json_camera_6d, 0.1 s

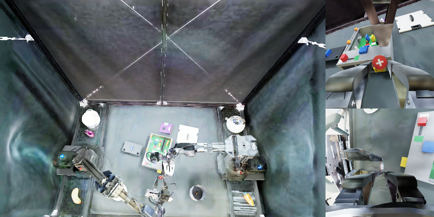R 3 378 1070, -34 78 52, 3 -54 84, 17. L -14 414 1088, 10 -72 69, 94 30 18, 23. Camera 1251, 2 -45 -89
{"right": {"position": [0.003, 0.378, 1.070], "rotation": [-0.940, -0.302, -0.159, 0.032, -0.542, 0.839], "gripper": 0.017}, "left": {"position": [-0.014, 0.414, 1.088], "rotation": [0.335, -0.627, -0.703, 0.937, 0.299, 0.180], "gripper": 0.023}}

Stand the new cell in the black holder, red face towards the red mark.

{"right": {"position": [0.002, 0.377, 1.069], "rotation": [-0.939, -0.303, -0.162, 0.030, -0.542, 0.840], "gripper": 0.018}, "left": {"position": [-0.014, 0.414, 1.088], "rotation": [0.335, -0.627, -0.703, 0.937, 0.299, 0.180], "gripper": 0.009}}
